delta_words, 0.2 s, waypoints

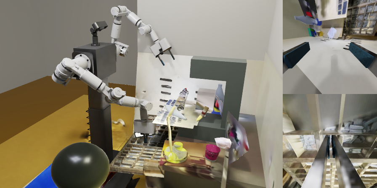R 34 983 1612, 7 99 -9, 93 -10 -34, 4. L 226 454 2041, 52 83 -22, -77 56 30, 94. Camera 742, 0 34 94, 100 0 0

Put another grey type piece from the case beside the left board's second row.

R up 6 away 1 tipaway 0 close 4
